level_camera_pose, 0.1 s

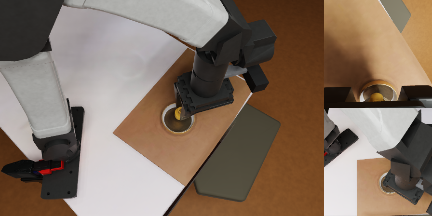R 44 504 248, 2 100 1, 28 0 -96, 21. Camera 536, 0 89 45, 100 -1 0
R511626312502600501528500404021

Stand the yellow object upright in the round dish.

R510628312498600499528500404000
